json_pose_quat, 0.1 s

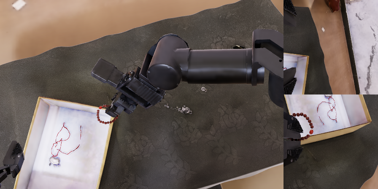R 415 33 143, 13 39 -91, 73 -66 -17, 5. L 376 334 297, 79 -21 -58, -28 -96 -4, 82. Camera 163 13 1165, 25 -7 -97, -28 -96 0
{"right": {"position": [0.415, 0.033, 0.143], "rotation": [0.155, -0.901, -0.381, -0.139], "gripper": 0.005}, "left": {"position": [0.376, 0.334, 0.297], "rotation": [0.049, 0.879, -0.134, 0.455], "gripper": 0.082}}

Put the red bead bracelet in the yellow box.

{"right": {"position": [0.390, 0.061, 0.142], "rotation": [0.172, -0.884, -0.414, -0.129], "gripper": 0.000}}
